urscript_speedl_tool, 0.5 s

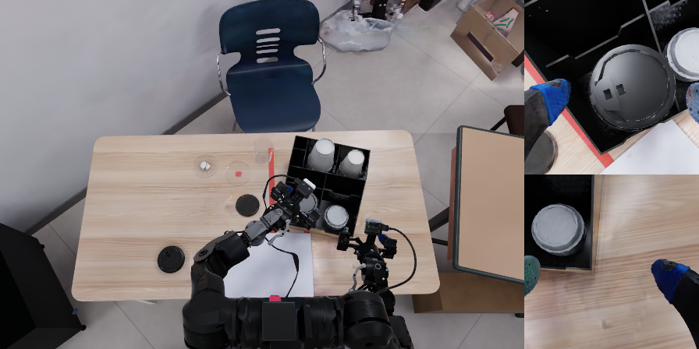R 310 1158 285, 10 72 69, 99 0 -15, 94. L 128 1151 388, 44 74 50, 74 2 -67, 93. Camera 1293, 0 92 38, 100 0 0

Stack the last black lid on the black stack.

speedl(in_tool([0.000, 0.000, 0.000, 0.00, 0.00, 0.00]), a=5) # right
rq_move(0) # right
speedl(in_tool([-0.083, -0.063, -0.074, 0.02, 0.01, 0.00]), a=5) # left
rq_move(1) # left
